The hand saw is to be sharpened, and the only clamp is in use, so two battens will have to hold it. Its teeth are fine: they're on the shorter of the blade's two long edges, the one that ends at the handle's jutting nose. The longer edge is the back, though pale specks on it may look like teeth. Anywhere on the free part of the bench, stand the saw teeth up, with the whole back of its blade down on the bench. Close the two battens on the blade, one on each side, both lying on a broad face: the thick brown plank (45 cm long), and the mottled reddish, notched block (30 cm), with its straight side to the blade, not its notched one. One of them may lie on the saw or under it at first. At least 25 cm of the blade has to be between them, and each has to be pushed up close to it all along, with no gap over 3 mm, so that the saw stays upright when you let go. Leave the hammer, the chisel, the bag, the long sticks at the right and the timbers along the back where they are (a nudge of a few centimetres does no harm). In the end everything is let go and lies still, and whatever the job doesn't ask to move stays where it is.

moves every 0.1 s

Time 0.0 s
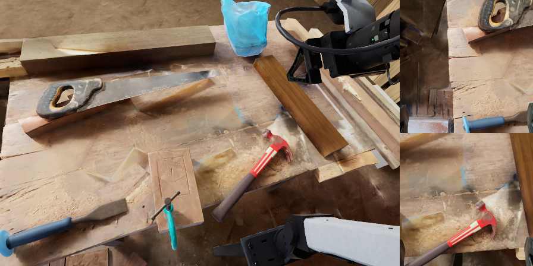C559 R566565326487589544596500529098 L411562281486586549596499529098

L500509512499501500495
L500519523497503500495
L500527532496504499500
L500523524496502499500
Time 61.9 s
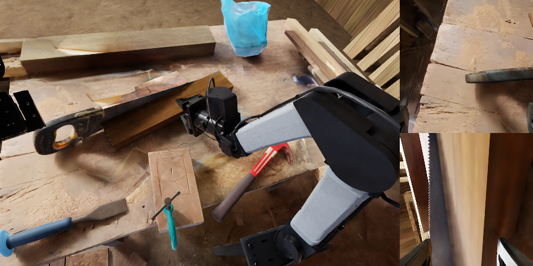C559 R504630347440548564529588462054 L423594298465583542583506556098

L499498502
L499491508505499501500
L498490509505499501500
L498490508505499501500
R498501502 L498490508505499501500
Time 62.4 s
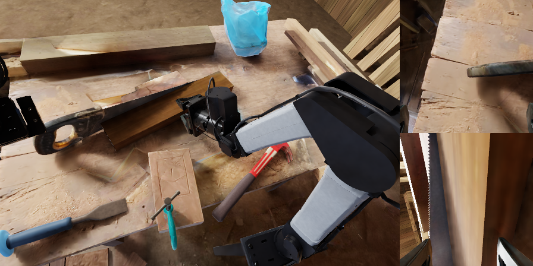C559 R504630347440548564529588462054 L424595297465584541583507555098

R497502503 L498490508505499501500
R496504504 L498490508505499501500
R496509504 L498490509505499501500
R495510505 L498491508505499501500
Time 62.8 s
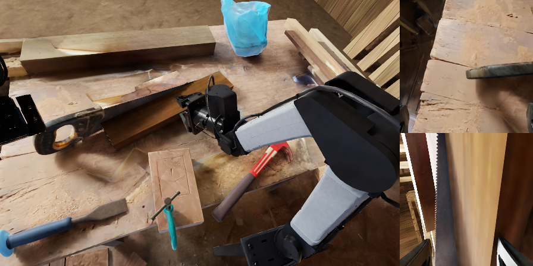C559 R503628348440546565528589463054 L424595297465584542583506555098

R494510507 L498492506504499501500
R494510508 L498492505504499501500
R493510509 L498493504503499501500
R492510509 L498493504503499501500
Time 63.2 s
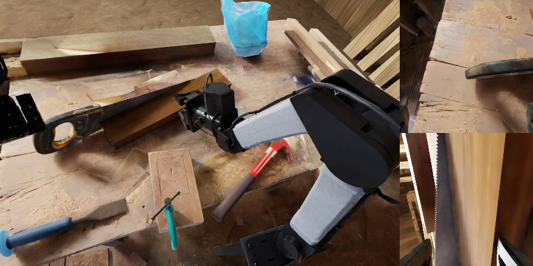C559 R502628349440546565528589463054 L424595298465584543583506556098

R492510509 L498493504503499501500
R500500500500500500500 L498493504503499501500
R500500500 L498493504503499501500
R504501494 L498493504503499501500
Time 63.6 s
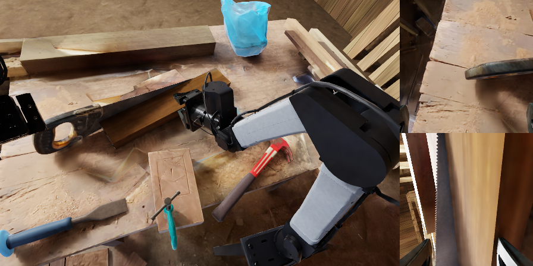C559 R502628350440546565528588463054 L424594298465583543583506556098

R504502494 L498493503
R504502494 L498494503
R504502494 L499494502
R504502494 L499494502
R508494489 L499494502
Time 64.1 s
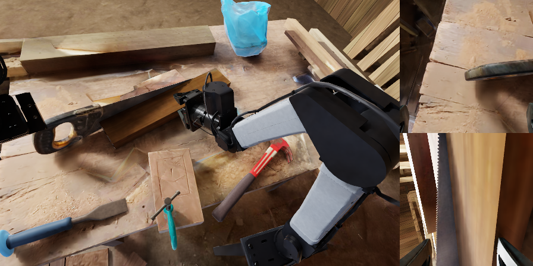C559 R502628350440546565528589463054 L424594298465583543583506556098

R512486483 L499494502
R513474482 L499494502
R511469484 L499494502
R505466490499500499500 L500495502
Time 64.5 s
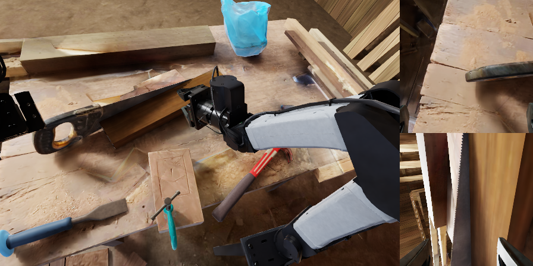C559 R505618346440546565528589463054 L423594299464583544583506556098

R499464495498501498500 L500497501
R488465505498502498507
R479462511500503498507
R473470514499504498510
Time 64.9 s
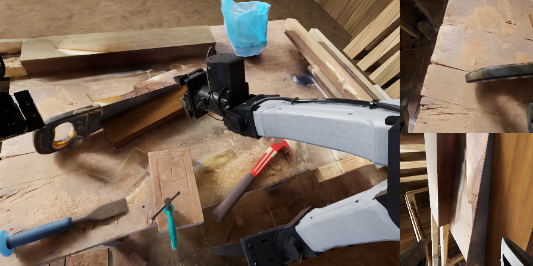C559 R501606347442550564531586461062 L423593299464582544583506556098

R471478515497506496507
R471488517495507495509
R471498517494508494506
R473500517494508495508
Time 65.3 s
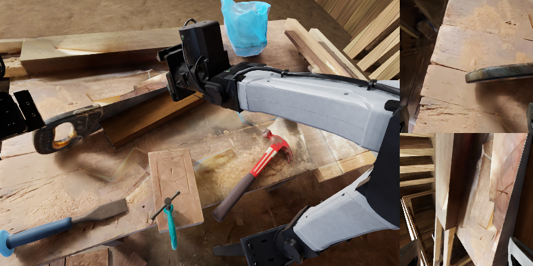C559 R491598352447555565534584457073 L423593299464582544583506556098

R474499516494508495506
R475498515495508495508
R476498515495507496505
R477501514495507496507
